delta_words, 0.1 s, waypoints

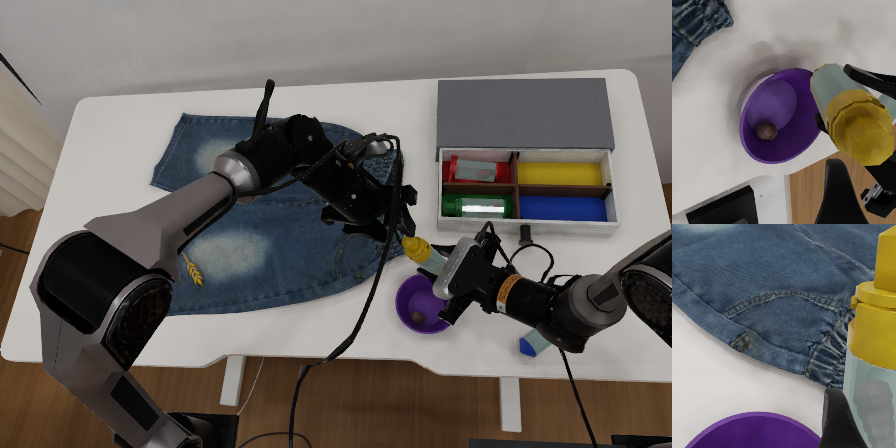R 47 749 274, -68 48 55, 55 -16 82, 35. L -9 661 294, 49 86 -15, 86 -51 -8, 41. Camera 856, -13 90 42, 99 14 0

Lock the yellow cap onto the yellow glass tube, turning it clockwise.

R right 2 down 1 near 2 tipaway 0 close 35 L up 4 cw 1 tipleft 1 open 1
